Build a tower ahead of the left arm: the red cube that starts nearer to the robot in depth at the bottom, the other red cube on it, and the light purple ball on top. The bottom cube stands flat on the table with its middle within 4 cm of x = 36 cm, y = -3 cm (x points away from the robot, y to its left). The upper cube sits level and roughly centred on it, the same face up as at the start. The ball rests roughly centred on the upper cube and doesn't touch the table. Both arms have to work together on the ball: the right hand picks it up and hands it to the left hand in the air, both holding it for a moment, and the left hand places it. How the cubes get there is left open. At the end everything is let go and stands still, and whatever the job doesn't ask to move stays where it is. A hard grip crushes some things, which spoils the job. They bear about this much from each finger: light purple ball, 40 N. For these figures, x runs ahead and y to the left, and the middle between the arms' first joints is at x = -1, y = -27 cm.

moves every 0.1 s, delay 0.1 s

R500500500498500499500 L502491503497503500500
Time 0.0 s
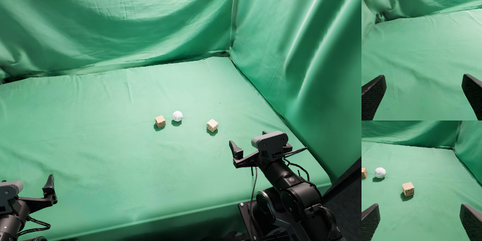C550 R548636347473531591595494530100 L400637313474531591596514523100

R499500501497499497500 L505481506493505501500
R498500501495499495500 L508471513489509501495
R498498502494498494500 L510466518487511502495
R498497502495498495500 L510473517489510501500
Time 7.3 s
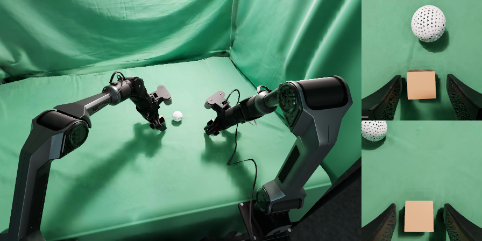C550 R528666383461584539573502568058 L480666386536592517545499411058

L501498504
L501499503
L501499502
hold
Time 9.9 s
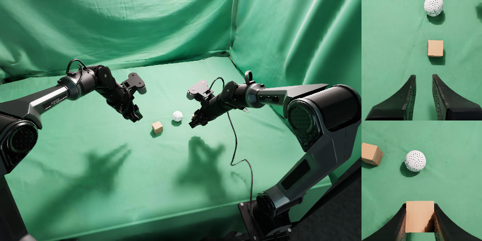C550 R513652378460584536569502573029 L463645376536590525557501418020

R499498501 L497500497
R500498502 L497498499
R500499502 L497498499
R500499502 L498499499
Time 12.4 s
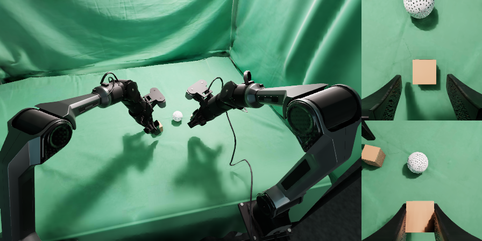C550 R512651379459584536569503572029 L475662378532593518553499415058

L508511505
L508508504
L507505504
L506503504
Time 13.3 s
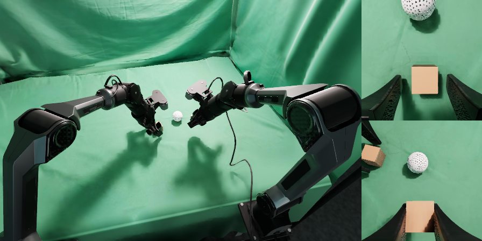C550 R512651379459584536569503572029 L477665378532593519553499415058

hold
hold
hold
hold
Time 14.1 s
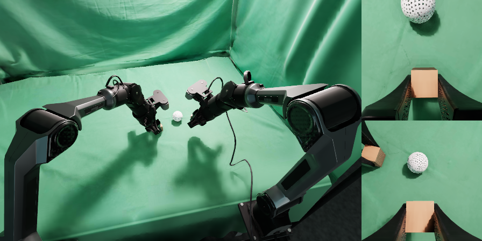C550 R512651379459584536569503572029 L477665379532593519552499415029

L500500500500500500491
L500500500500500500491
L497487498
L494474497
L488462494
L483454491
L479452490500498500490
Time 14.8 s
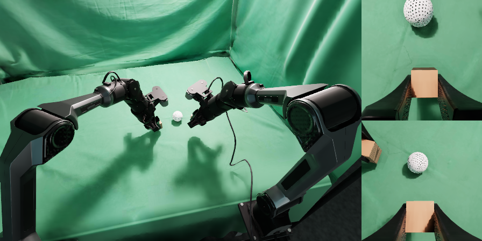C550 R512651379459584536569503572029 L476659378533592520552500414029

L483467493
R492500498 L476478489499495500490
R484500497500498500490 L468484484498493500490
R478500496 L460485479498491501490
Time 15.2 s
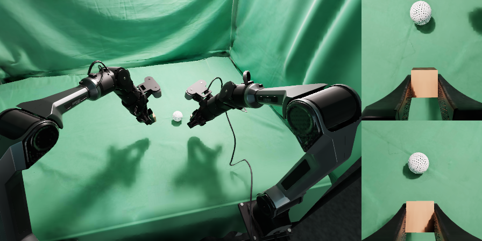C550 R511652378459584536569502573029 L471648376533592521553501415029

R484500498 L470489485499493500490
R479499497500499501490 L469493485500492500490
R471499495501497501490 L465496483500492500490
R463500494501497501490 L459497480500490500490
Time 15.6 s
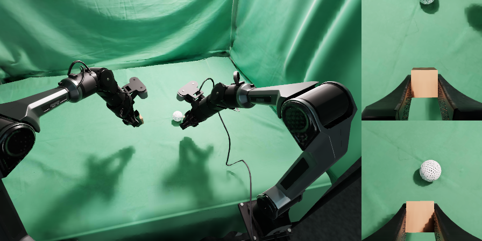C550 R503652377458584535566502575029 L460645369530593522560500420029

R472500495 L469497486500492500490
R472500496500498501490 L469497486500492499490
R468500495501497501490 L466497483500491499490
R462499495501497502490 L460497479500490500490
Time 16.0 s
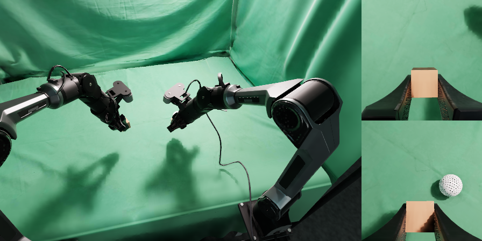C550 R492652375456584534563501578029 L449645364528593525566500425029

R472499496 L470497484500493499490
R472499496500498501490 L471497485501493499490
R468499495501498501490 L467498482501492499490
R462499494501497501490 L462498479500491499490
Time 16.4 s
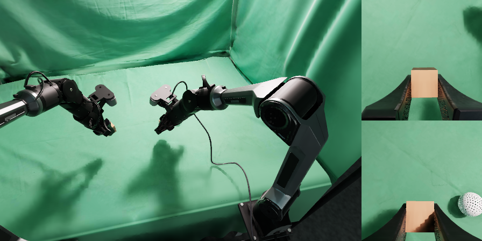C550 R483652374455583533560501580029 L440644360526593527572500430029

R471499495 L471498484500493499490
R471499496500498501490 L471498484500493499490
R468499495500497501490 L469499481500492499490
R462500493500497501490 L463499478500491499490
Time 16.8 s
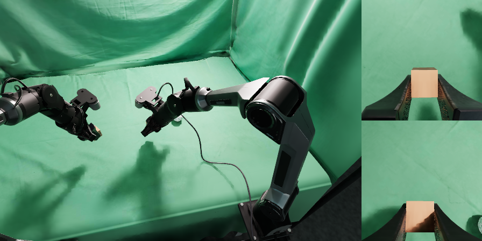C550 R472652372453582532557501582029 L429643354524593529577501436029

R473501493 L472499483500493499490
R473501493500498500490 L472499482500493499490
R470501492500497500490 L469499480500492499490
R464501492500496500490 L464499476500491499490
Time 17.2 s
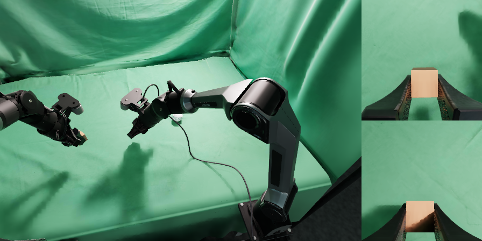C550 R461653371450581532554500584029 L419643349521592532582501443029

R474501492 L473500481499493499490
R474501493499498499490 L474500480499494499490
R469501492499497499490 L471500477498493498490
R463501492499497500490 L466500473498492498490
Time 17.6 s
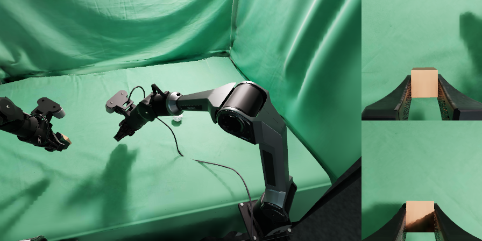C550 R448653369448580530551500586029 L406642345517592536587503451029

R475501493 L477501479498494498490
R474501493499497500490 L483501481498495498490
R469501493500497500490 L485501482498496498490
R463500493500497500490 L482501481498495498490
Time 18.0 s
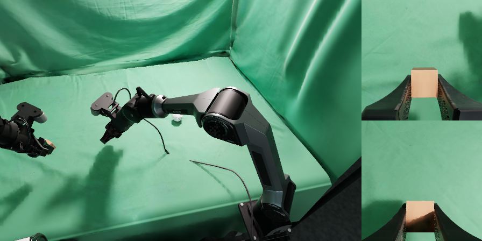C550 R437654368446579528547500588029 L397642340514592537590503457029

R461500490500496500490 L489501485498497498490
R460501489499496499490 L497501489498498497490
R467501491499497499490 L503501492498499497490
R471504493499497498490 L505501493499500497490
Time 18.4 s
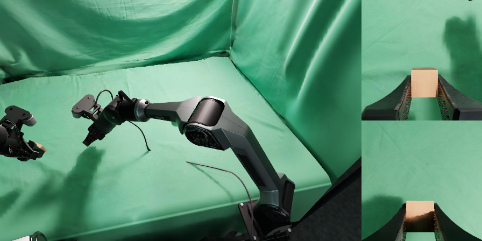C550 R423654365444579526542500591029 L393642338513592537592503460029

R472507493499497498490 L505501494
R478514494498498496490 L504501494
R485520495498499494490 L503501495
R494525497497500492490 L502501496
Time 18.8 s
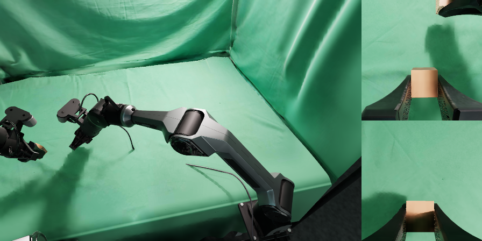C550 R414658363444580524539500592029 L394642337515592537591501459029

R500528498496500491490 L502500498
R503522499497500493490
R504516498498500496490
R503508499
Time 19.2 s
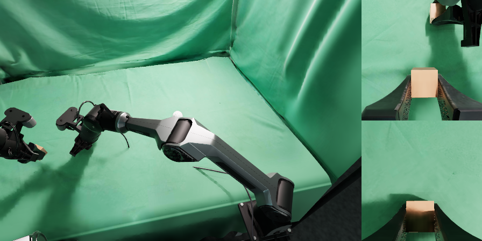C550 R413666362450584521539500592029 L394642336515592536592501460029

R502508499
R503507499499501499530
R503507498499501498530
R503506498499501498519
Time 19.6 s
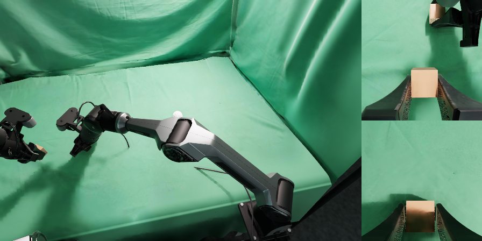C550 R414668362451584521539500592055 L394642336515592536592501460029

R502503499
R502502500
R502502500
R502502499
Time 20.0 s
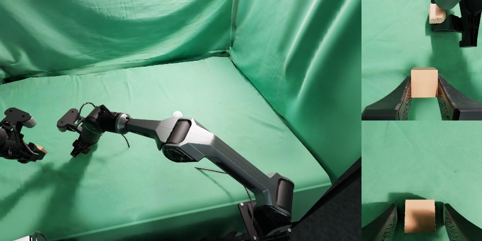C550 R414668362451585521539500592057 L394642336515592536592501460029

R502502499
R502502499
R506490498
R510478496
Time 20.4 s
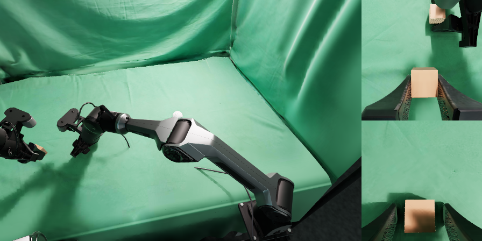C550 R414668362451585521539500592057 L394642336515592536592501460029

R517467495
R519456496
R517454497501501502500
R525464503500504502500
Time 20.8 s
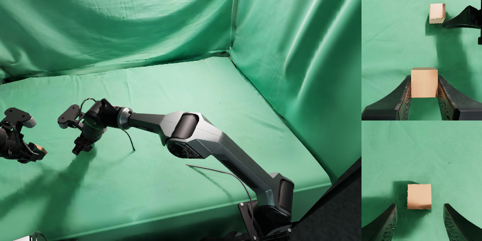C550 R419658360453586520539500592057 L394642336515592536592501460029

R534476509499506501500
R536485514499507500500
R537487519500508501500 L504503504
R537488519501509502500 L509505509
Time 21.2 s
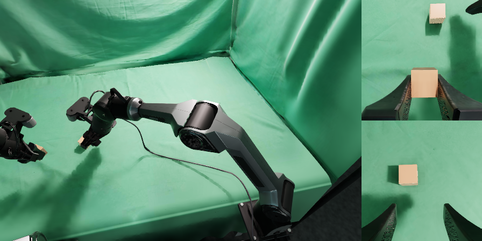C550 R430655361457588521544500590057 L394642336516592536591501460029

R539489519501509503500 L513507512
R539489519501509503506 L515510516
R540489520501509502506 L516513519
R540489520501509502500 L517515521
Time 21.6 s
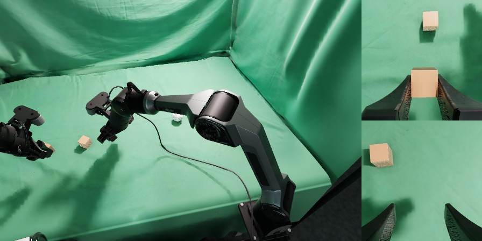C550 R445654367462589524553500585063 L401644340517592536591499459029

R526490515501506503500 L510511515
R526491514501507503500 L508510513
R530491515501507502500 L508509514
R537491517501509502500 L511510516
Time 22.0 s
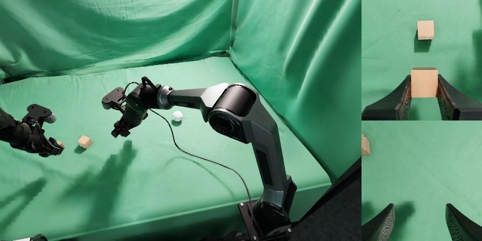C550 R455653370464590526558500581063 L405646343517592535591499459029

R526491515501506502500 L507508513
R527491515501506503500 L502504510
R531492515501507502500 L498502508
R538492516501508502500 L497501507
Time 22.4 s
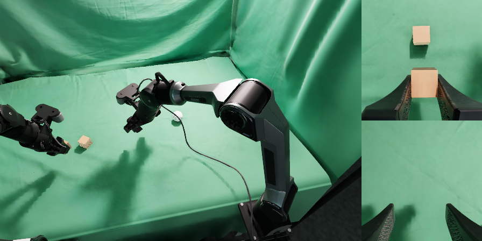C550 R465653374468590528565499576063 L407648345517592535591498459029

R526492512501506502500 L497501507
R526492513501506502506 L497501507
R530492514501506502506 L498500505
R538493517501508502500 L499500503
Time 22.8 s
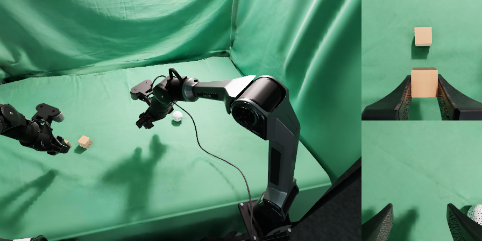C550 R477652378472591530571499571068 L407649346516592535591500459029

R527493513501506503500
R525493512501505503500
R525493511501505502500
R527494511501505502500
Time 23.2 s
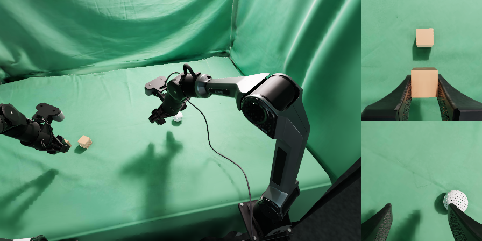C550 R486652382474592531575499566068 L407649347516592536591500459029

R524494511501505502500
R517494508501504502500
R513494507501503503500
R512494506501503503500
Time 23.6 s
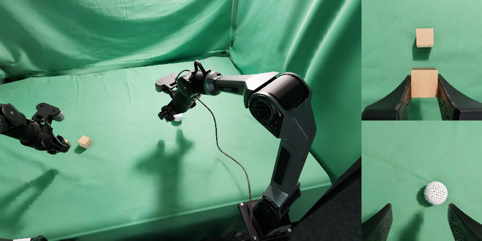C550 R494652384476592532578499562068 L407649347516592536591500459029

R511494505501503502500
R509494505501502502500
R508494504501502502500
R509495504501502502500
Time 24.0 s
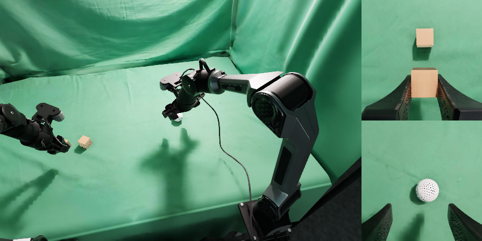C550 R497652386477592532580499561068 L407649347516592536591500459029

R510495503501502502500
R508495503501502502500
R504495502
R501495501
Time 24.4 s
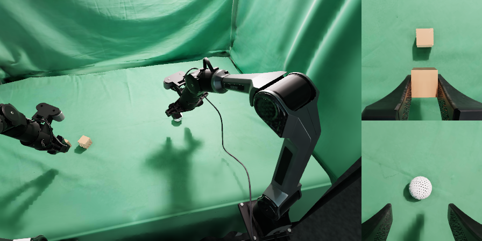C550 R500652387478592532581499559068 L407649347516592536591500459029

R501495501
R501494501
R500494501
R500495501
R500497501
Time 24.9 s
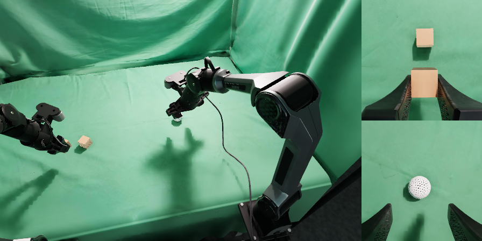C550 R500651386477592532581499559068 L407649347516592536591500459029

hold
hold
hold
hold
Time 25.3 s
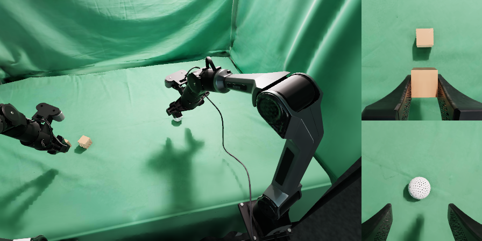C550 R500650387476591533581500559068 L407649347516592536591500459029

hold
R497506503 L504503510
R495512505 L509506519
R493519508 L513508529500499500490
R492523508 L514509531
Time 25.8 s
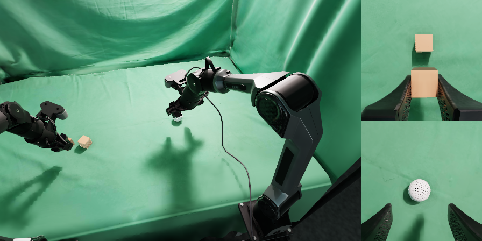C550 R500651388476591534581500559068 L409650350516592535591500459029

R492522507 L513508529
R494516505 L509505520
R493515506499500500495 L506507514
R493515507499500500495 L504509511
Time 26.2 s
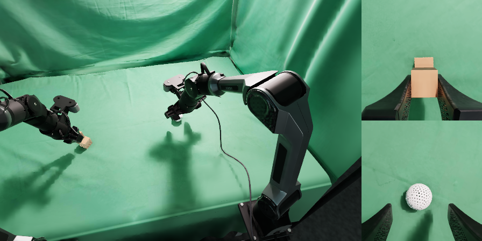C550 R499657389476591533581500558067 L413653359516592535592500460029

R492516507 L503511509
R493514506 L503509508
R494512506500500500494 L502507506
R494511505500500500494 L501505504
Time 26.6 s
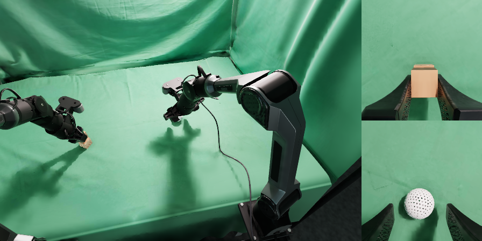C550 R497662391476592533581500558063 L414656361516593535592500460029

R494510505 L500504502
R494510505 L500504501
R495509504 L500504500
R495506503 L500503499
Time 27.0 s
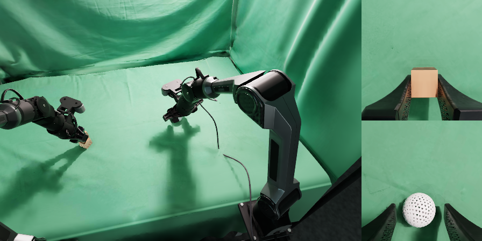C550 R497664392476591533581500558058 L414657362515592536592500460029

R496504502 L500503498
R496503502 L500503498
R496503502 L500503498
R496503501 L500503498
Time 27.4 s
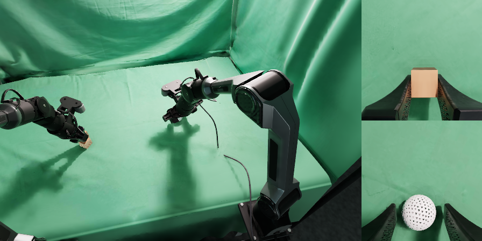C550 R496665392476591533581500558058 L414657363515592536592501460029

R497502500 L501502498
L500502498
hold
hold
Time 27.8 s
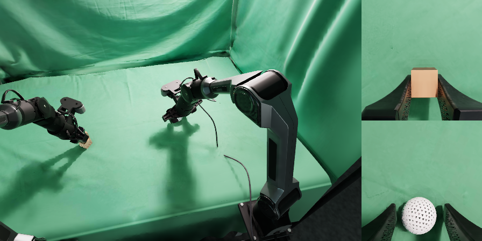C550 R496666393476591533581500558058 L414658362515592535592500460029

hold
hold
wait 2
R500500500500499500495 L500500499500499500529
R500500500500499500495 L500500499500499500529
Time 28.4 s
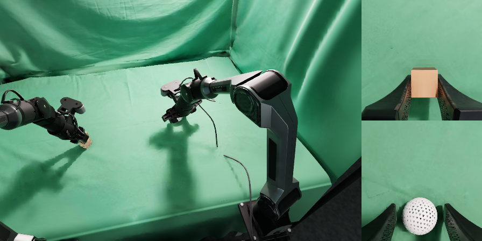C550 R496666393476591533581500558057 L414658362515592535592500460033

R501500500500500500490 L500500500500499501520
R501500500500500500490
R501500500500500500490
R500500500500500500490
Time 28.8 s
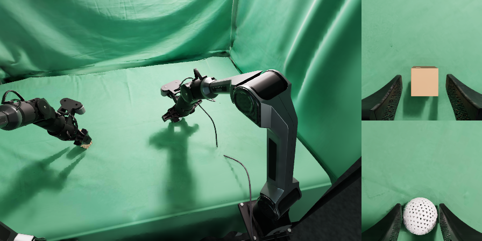C550 R496666393476591533581500558044 L414658362515592535592500461057

R500500500500499500490 L501498501
R500500500500500500490
R500500500500500500495
R500500500500500500495
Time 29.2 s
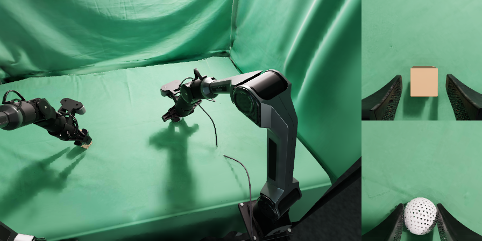C550 R496666393476591533581500558039 L414658362514593535592500461057

R498489495501500500495 L499489498
R496478489501499500505 L498479496
R492464478503494501500 L498464491500500499500
R490455467506489500500 L497453488499500498500
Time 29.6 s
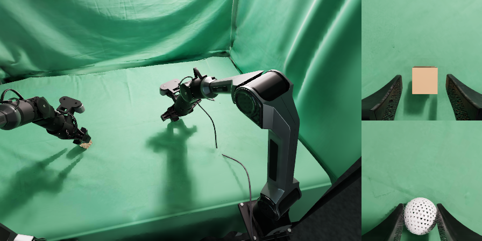C550 R494662391475591534581501559039 L414655362514592537592501461057

R490461464508485500500 L506454483497499493500
R491470465509483500500 L514458480496498489500
R495482474507486499500 L516471482496498489500
R493483475508485501500 L523475483496497486500
